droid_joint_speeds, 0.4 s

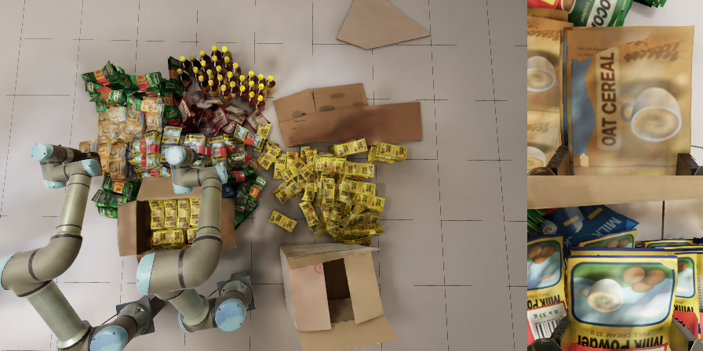R joints 85 -51 90 -139 -92 10, 718 -192 256, 16 -4 -99, 26 97 0, 77. L joints 90 -29 55 -121 -91 2, 844 382 196, 8 0 -100, 3 100 0, 81. Camera 424 -480 1550, 10 -2 -100, -21 -98 0

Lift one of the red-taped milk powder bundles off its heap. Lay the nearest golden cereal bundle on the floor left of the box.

[0.00, -0.01, 0.00, 0.00, 0.00, 0.00, 0.58, 0.00, -0.01, 0.00, 0.00, 0.00, 0.00, 0.53]
